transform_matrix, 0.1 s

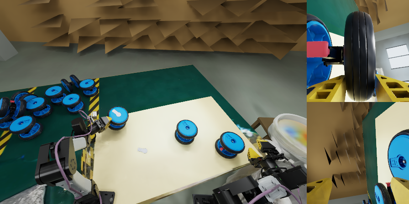R 226 -506 224, 99 3 -15, -15 2 -99, 72. L 393 305 157, 72 -67 -16, -10 -33 94, 33. Camera -71 19 842, 68 1 -73, 3 -100 2
right matrix: 0.028 -0.152 0.988 0.226 -0.999 0.024 0.032 -0.506 -0.029 -0.988 -0.151 0.224; gripper: 0.072
left matrix: 0.685 -0.099 0.721 0.393 0.662 -0.328 -0.674 0.305 0.304 0.939 -0.159 0.157; gripper: 0.033

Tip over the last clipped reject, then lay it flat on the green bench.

right matrix: 0.026 -0.153 0.988 0.226 -0.999 0.024 0.031 -0.506 -0.029 -0.988 -0.152 0.224
left matrix: 0.528 -0.294 0.797 0.376 0.522 -0.627 -0.578 0.299 0.669 0.721 -0.178 0.182; gripper: 0.000
